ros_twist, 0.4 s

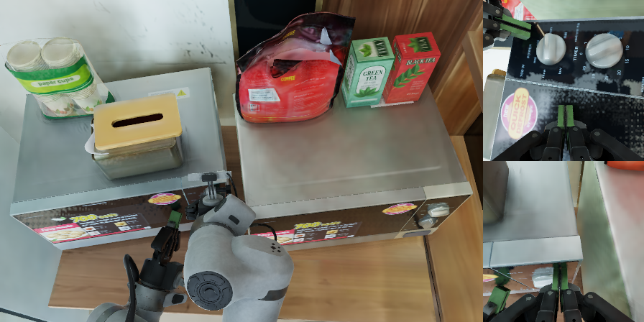R 495 457 264, 59 47 -66, 63 -78 0, 0. L 420 540 175, 92 23 32, 31 5 -95, 0. Camera 236 157 1122, 37 31 -88, 55 -83 -6

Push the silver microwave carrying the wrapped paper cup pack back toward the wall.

right_twist: {linear: {x: -0.005, y: -0.009, z: -0.002}, angular: {x: 0.00, y: 0.00, z: 0.00}}
right_gripper: {position: 0.000}
left_twist: {linear: {x: -0.007, y: -0.003, z: -0.024}, angular: {x: -0.05, y: 0.04, z: 0.00}}
left_gripper: {position: 0.000}
